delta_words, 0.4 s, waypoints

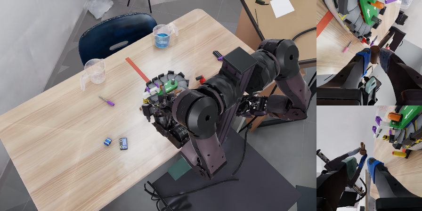R 126 956 654, -96 1 28, 6 98 18, 15. L 45 958 644, 15 53 83, -21 -81 55, 13. Camera 1105, 0 85 53, 100 0 0

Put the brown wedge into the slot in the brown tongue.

R right 15 up 2 away 15 tipaway 1 ccw 1 tipright 5 open 40 L left 19 down 3 near 8 tipaway 1 cw 3 tipleft 5 close 13
